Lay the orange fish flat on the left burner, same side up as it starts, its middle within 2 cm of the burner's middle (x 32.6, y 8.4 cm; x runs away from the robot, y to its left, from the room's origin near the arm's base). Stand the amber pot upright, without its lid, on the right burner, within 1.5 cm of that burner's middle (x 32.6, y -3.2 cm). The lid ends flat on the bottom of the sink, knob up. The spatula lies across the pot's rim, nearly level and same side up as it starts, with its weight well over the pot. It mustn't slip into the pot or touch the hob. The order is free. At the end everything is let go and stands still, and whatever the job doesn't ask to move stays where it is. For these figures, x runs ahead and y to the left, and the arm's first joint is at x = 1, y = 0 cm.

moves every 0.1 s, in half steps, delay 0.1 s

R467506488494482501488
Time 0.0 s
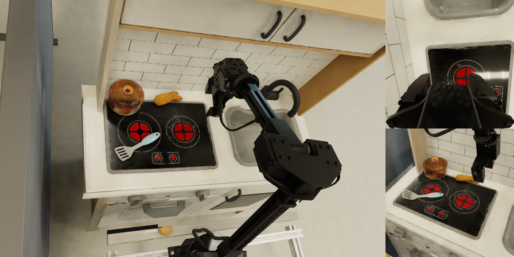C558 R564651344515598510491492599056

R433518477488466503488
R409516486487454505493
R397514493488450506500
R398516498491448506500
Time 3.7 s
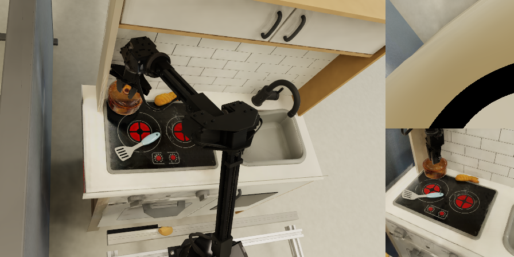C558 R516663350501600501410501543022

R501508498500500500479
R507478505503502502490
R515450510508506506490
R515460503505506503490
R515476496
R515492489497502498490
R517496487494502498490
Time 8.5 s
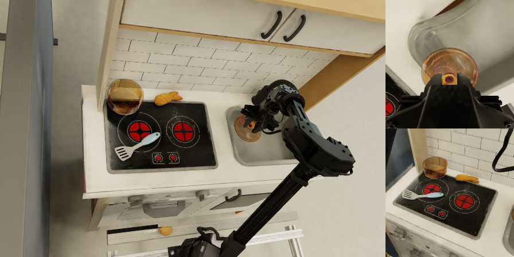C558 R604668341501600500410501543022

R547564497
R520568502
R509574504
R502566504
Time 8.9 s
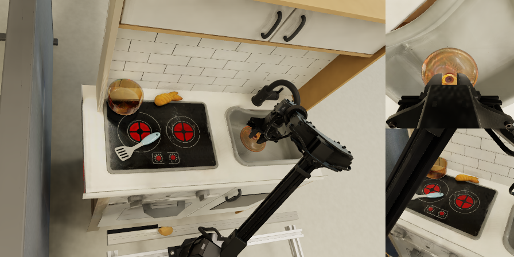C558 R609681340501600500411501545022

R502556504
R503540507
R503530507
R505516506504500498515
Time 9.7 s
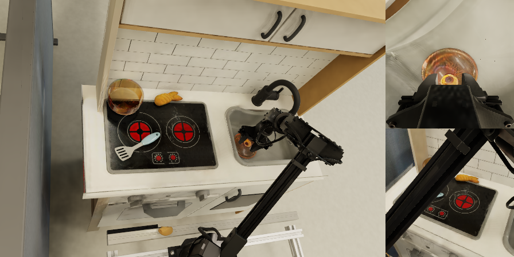C558 R610689340501600500410501545035

R504504505
R501504506
R504502505
R504504505
R504504505
R504502505
R503502507
R503504507
R504502505
R502502504
R504502505
R504502505
R503502507
R503502507
R504502505
R504504505
R504504505
R504502505
R504502505
R504504505
R501504506
R504502505
R504504505
R504502505
R504502505
R504504505
R503502507
R506480509504500498500
R506458512506500495500
R500446503501500498500
R496438492496500502500
R479450495496500502494
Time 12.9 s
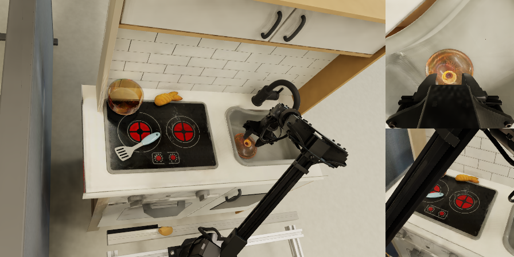C558 R610680340501600501410501545035

R468458507500500500494
R430458509
R390454512
R367456518501494498500
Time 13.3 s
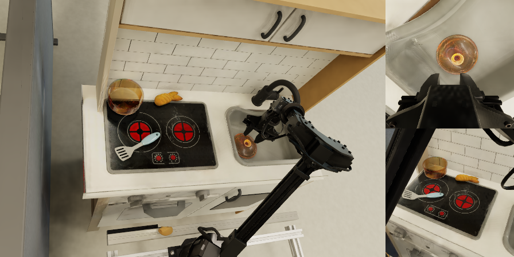C558 R599672340501600500412501547030

R358462519501492498500
R357472514500490497500
R357476511500490497500
R354476516501490498500
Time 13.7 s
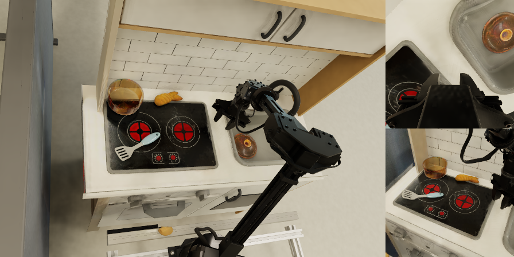C558 R573666343501600501412500548030

R353474520504490498500
R355484517501490498500
R357494514500490497500
R370498510501492498500
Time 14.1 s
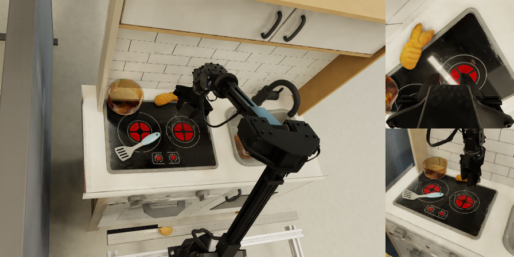C558 R547662345500600501412500548030

R379500507501492498500
R398502505501492498500
R413504504501492498500
R450504501
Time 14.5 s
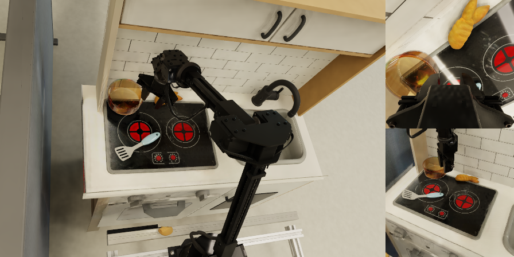C558 R527662346500600501411500546030

R479504502
R493502503
R496502502
R496502502
R498502503
R498502503
R496502502
R498500503
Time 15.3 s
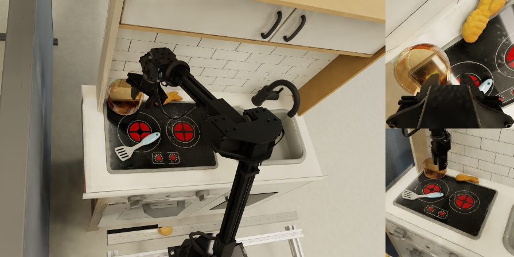C558 R525662346500600501410500544030

R496502502
R496502502
hold
hold
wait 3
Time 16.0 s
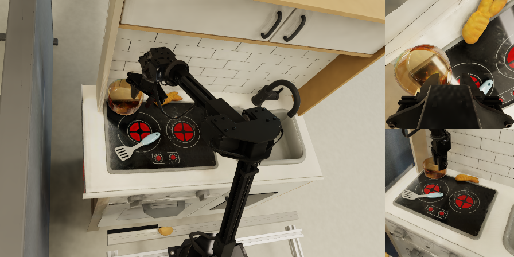C558 R525662346501600501410500544030

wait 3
R501524496
R500546493
R499546494
R502536494
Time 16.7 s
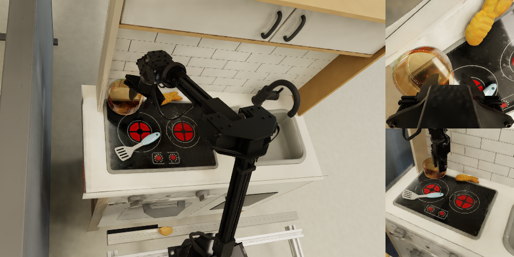C558 R524667346501600501410501544030

R502520497498500499470
R502510497500500500470
R501504498502500501484
R501504498502500501494
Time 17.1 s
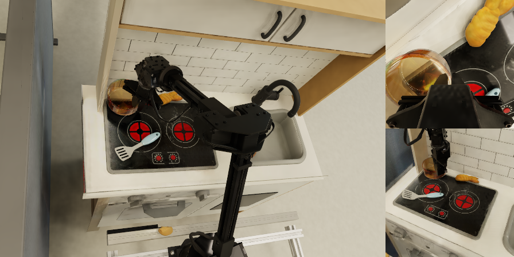C558 R524669346501600500410501544007

R501504498500500500494
R501502498500500500494
R499478502505500503494
R498452506509500504494
R506462499506500502494
R510478493
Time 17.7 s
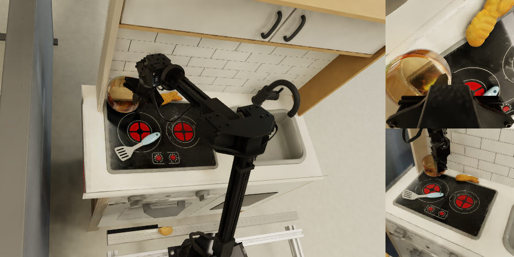C558 R524665347500600504410498544007

R514492490497500500494
R515494489
R515494489496500499494
R517492490
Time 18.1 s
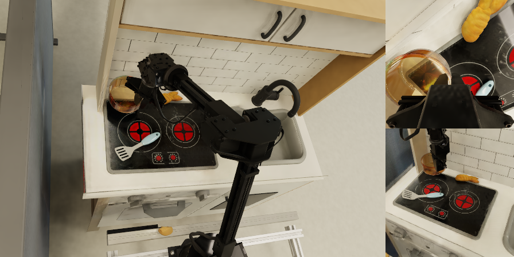C558 R525664344501600502410500544007

R512494497
R510498497
R507498497
R507498497
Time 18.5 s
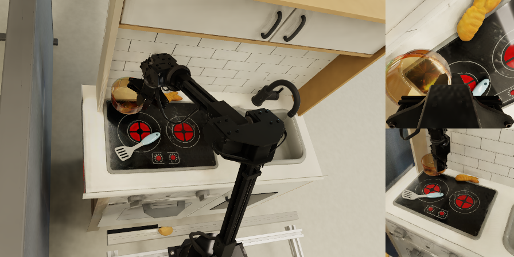C558 R526664344501600501410501544007

R506500499
R506498499
R506498499
R506498499
R506498499
R506498499
R506498499
R506498499
R504498498
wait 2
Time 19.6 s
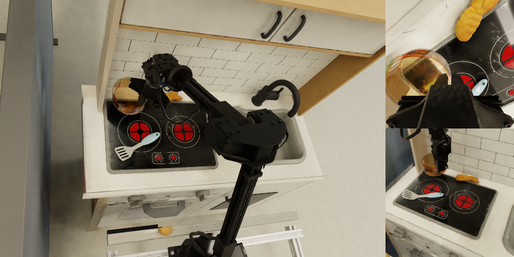C558 R527663344501600501410501544007

hold
R523496492500510500494
R547492482503520500494
R573486471503530502494
R587482464502534504494
R596486463503536502494
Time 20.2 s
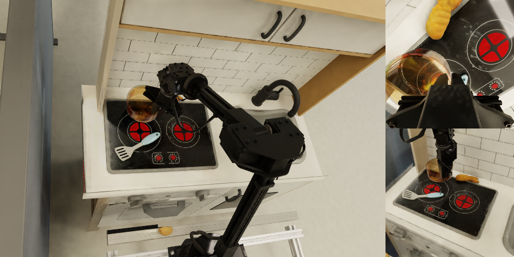C558 R540662337502600499417502556007

R594490464506536502494
R585498467504530501494
R577504472504526501494
R561520477502520501494
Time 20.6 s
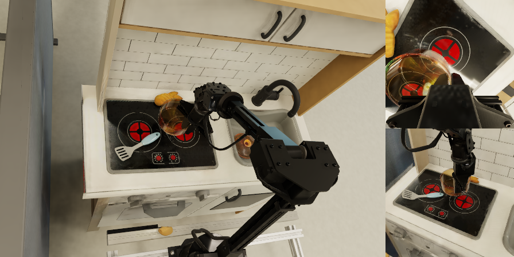C558 R557662329502600500430501572007

R547530479499516502494
R525534489499510502494
R512534497500506500494
R503532500
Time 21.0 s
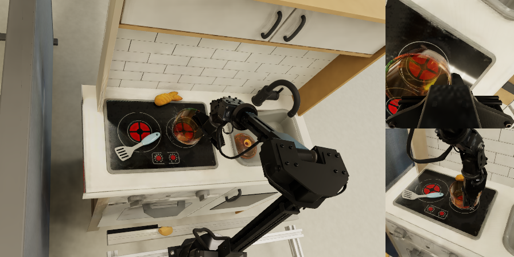C558 R563666327501600500435501576007

R498526499
R500516500500502500519
R500508500500502500519
R499504502502502501513
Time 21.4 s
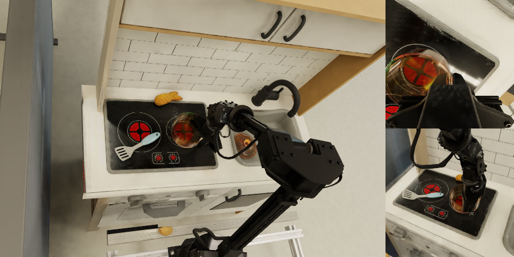C558 R563669327501600500435501576023

R499504502
R499504502
R499504502
R499504502
R499504502
R499504502
R499504502
R499504502
R499504502
R499504502
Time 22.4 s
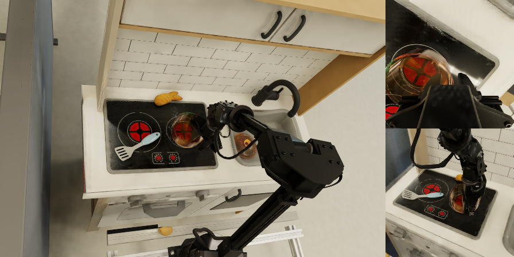C558 R563669327501600500436501577024

hold
hold
hold
R499482504504500501500
R500464510508500499500
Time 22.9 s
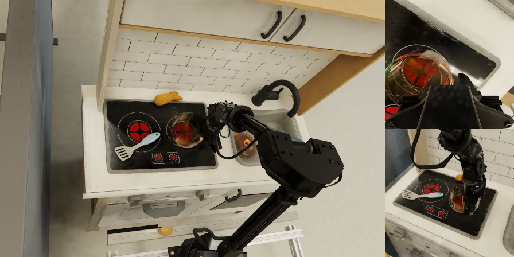C558 R563669327501600501436500577024

R500454507503500500500
R499452504
R485464504498500499513
R474470509503500500513
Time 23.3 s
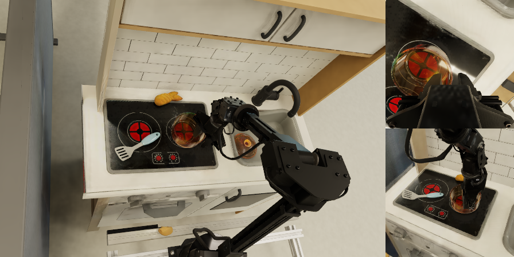C558 R563662327501600501437500578030

R442488502501498498507
R411502500
R394510500500492500500
R394516500500490500500
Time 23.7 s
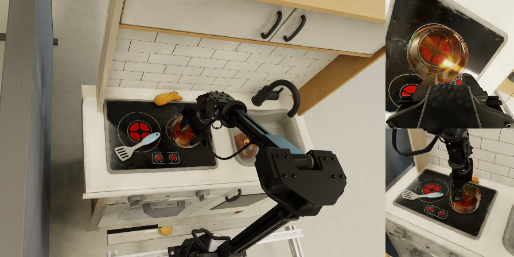C558 R549662326500600501440500580037

R405524498501492498500
R414526500501492498500
R440526499501492498500
R460526501503494500500
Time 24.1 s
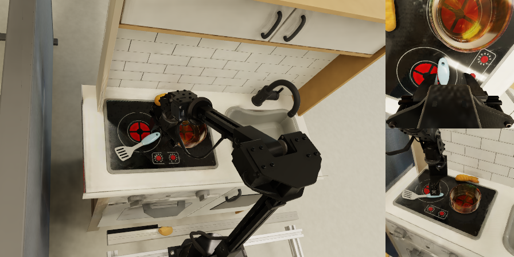C558 R534667326500600500439500579037

R480514503
R490504503
R495498507
R495498507
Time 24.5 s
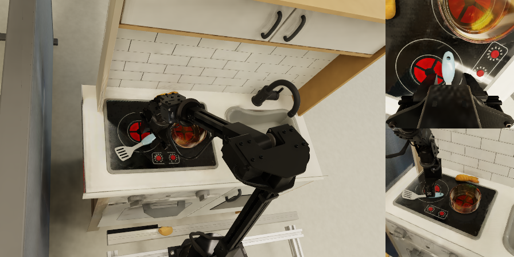C558 R532669325501600500438500579037

R495498507
R495496507
R495496507
R494496505
R494496505
R494496505
R495496507
R494498505
R497498505
R497498505
R498498503
R498498503
R497498505
R497498505
R498498503
R498496503
R498498503
R497498505
R497498505
R497496505
R498498503
R498498503
R498498503
R498520499498494499500
R502542494497492498500
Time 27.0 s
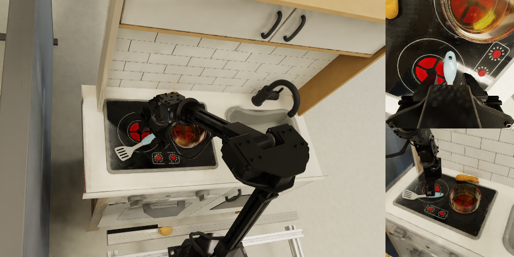C558 R532670326500600501438500578037

R501544491497494498500
R501530496
R500514497498496499463
R501508496498498499463
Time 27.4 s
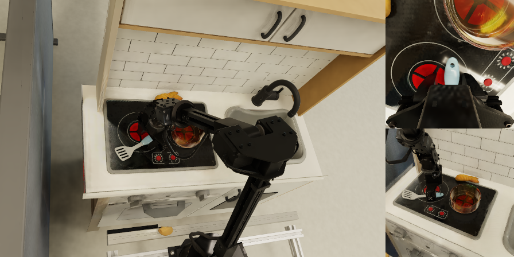C558 R532675326501600501437500577022

R500506497500498500478
R498506499500498500482
R500508497500498500482
R500508497498498499482
R498488503504498501490
R496468509508498503490
R495454507504498501490
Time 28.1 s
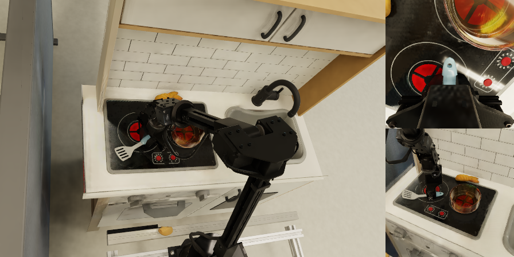C558 R532674327500600502437499577019

R499448502498498499490
R500466500
R498484503
R499494502
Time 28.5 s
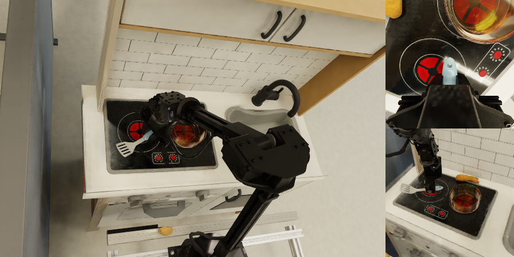C558 R532668326500600501437499577019

R499494502
R497494500
R497494500
R499496502
R499496502
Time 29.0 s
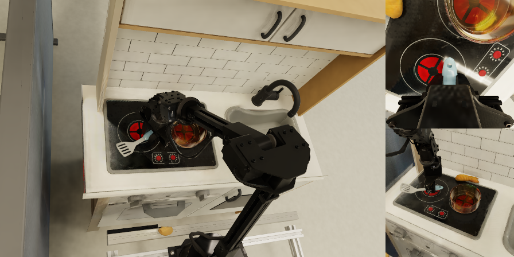C558 R532668326500600501437500577019

R497496500
R497496500
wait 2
R505480503
R511464505500502500490
R534462517503492500490
R555464527503480500490
R580478535498476499490
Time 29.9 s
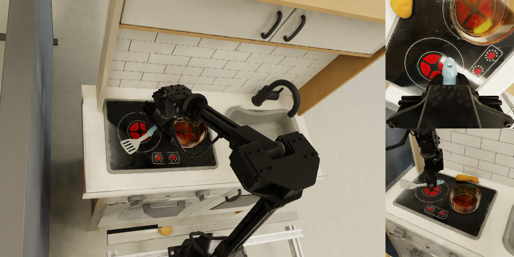C558 R536661328501600501428500569019

R594488540498472499490
R595498539498474499490
R588502536498478499490
R569514527498484499490
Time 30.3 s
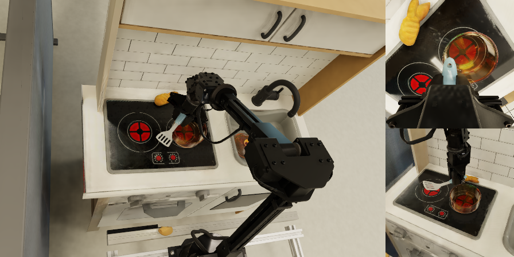C558 R551658336501600502413500549019

R555522522500490500490
R536532508498494499490
R522538496496502499490
R511534495
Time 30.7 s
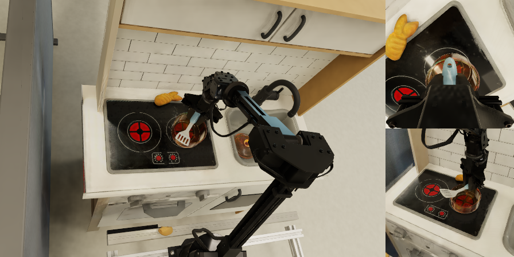C558 R558662339501600501410501544019

R508528496
R507518497500500500514
R505512496500500500511
R505508496500502500508
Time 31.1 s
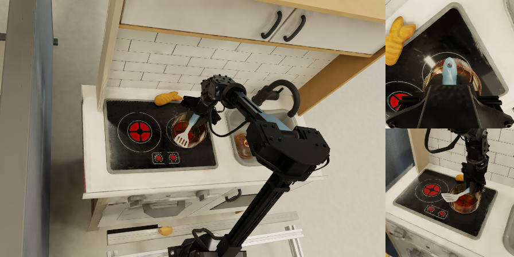C558 R558665339501600501410501543029

R506508495
R505508496
R505508496
R505508496
R505508496
R505508496
R505508496
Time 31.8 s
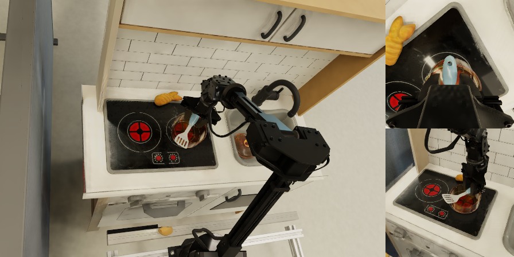C558 R558665339501600501410501544029

R505506496
R504504498
hold
hold
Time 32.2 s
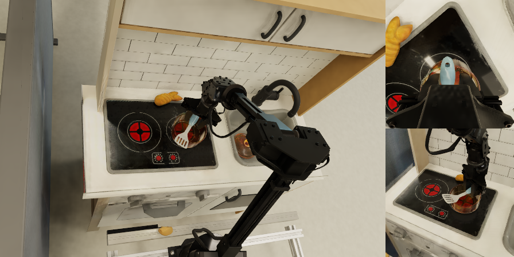C558 R559666339501600501410501544029

hold
R501476508506500499500
R499450519513500499500
R500450510504500501500
R500458497496500499500
R475476514502510497527
R450488536515518493527
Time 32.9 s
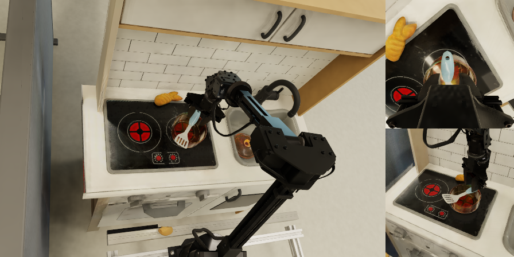C558 R559659340502600502413501549040

R429500548524522487515
R416510553527526483500
R419526548524524483500
R423536543522520484500
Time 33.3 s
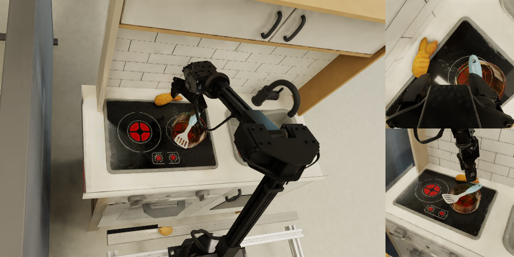C558 R547660349516597517427500568055

R443544531511512488500
R458546521505502493500
R476528513
R487508505
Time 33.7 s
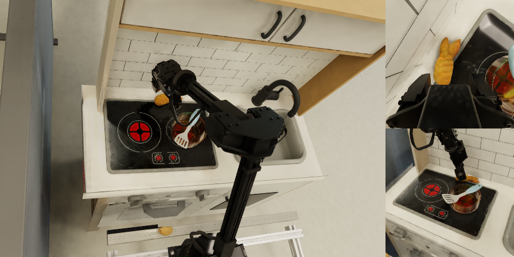C558 R540669354524595520431502573055

R493494507
R493494507
R493494507
R493494507
R492494504
R492496504
R494496505
R492494504
R492494504
R493494507
R492496504
R492494504
R492494504
R494494505
R494496505
R492496504
R492494504
R492494504
R494494505
R492494504
R492496504
R492494504
R494496505
R494496505
R495496504
R504512508503502500500
R512528514
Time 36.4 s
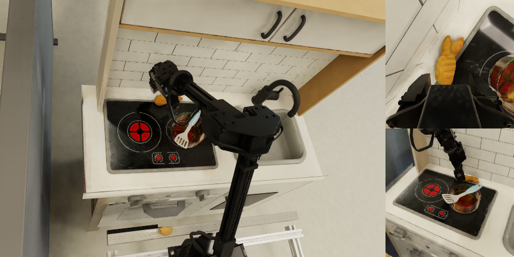C558 R540669354524595522431501573055

R513532509
R510526507
R510510503502504501495
R512500494502504501495
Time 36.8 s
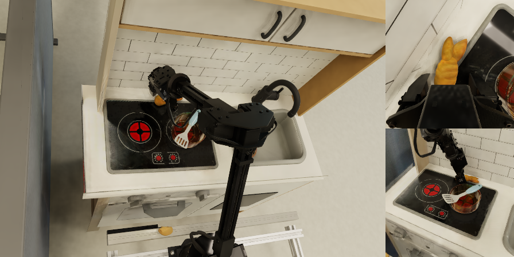C558 R541674355524595522431501572054

R508498496502502501460
R507498497500502500460
R504500498500502500463
R504500498498502499471
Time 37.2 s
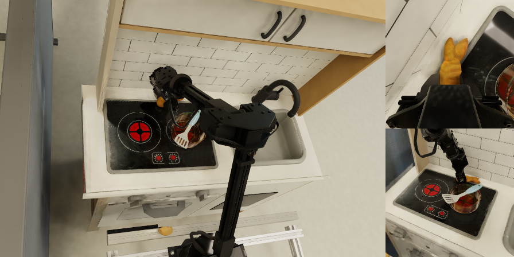C558 R541674356523594523431499572029

R504500498498502499471
R504500498500502500472
R502480501502500501490
R502462504503500502490
R495458489500500500490
R490462473492498497490
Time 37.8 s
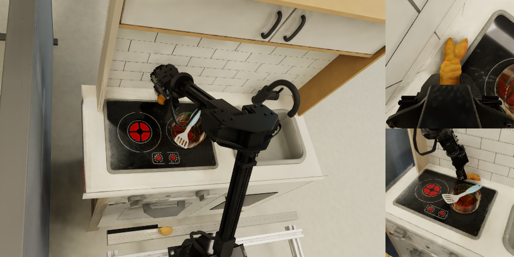C558 R541669356523594525431497572029

R492480477491498499490
R493492490
R495498494
R497498493
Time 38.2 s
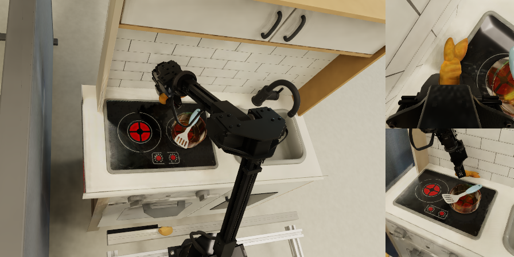C558 R541667354523595523431500572029

R497498493
R497498493
R497500493
R497498493
R496498495
R496498495
R497498493
R497498493
R497498493
R496498495
R496498495
R498498496
R498498496
R498498496
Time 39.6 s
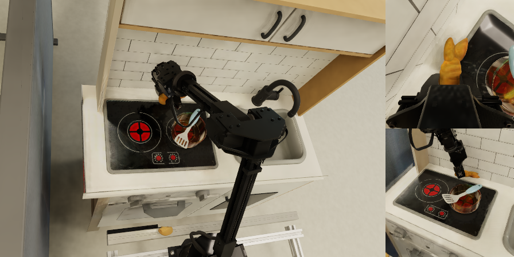C558 R541667353523595522431500572029

hold
hold
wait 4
R482496477501502498490
R465490453504504498490
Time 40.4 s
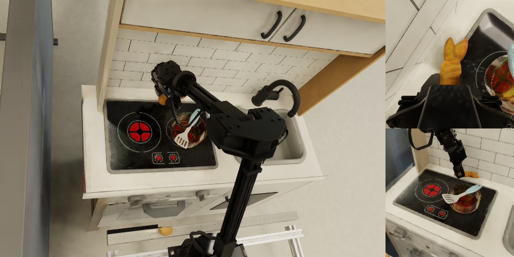C558 R540667351523595521432501573029

R468490462
R464494464504500498490
R461498455505504496490
R457500447
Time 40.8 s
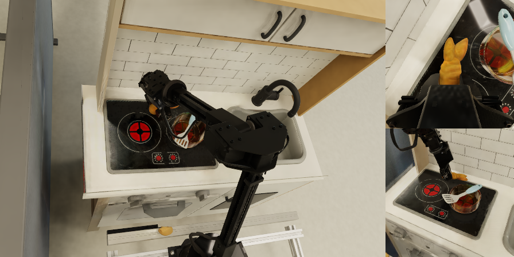C558 R533666342525594521435501576029

R453506449504500498490
R453512449507502497490
R467510467
R476522475
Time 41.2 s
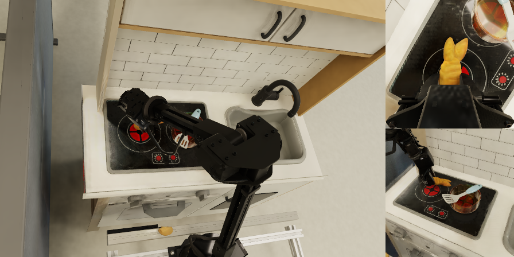C558 R525668332528594522436501576029

R482538477501500498490
R487538483
R491532491
R497518500503500500517
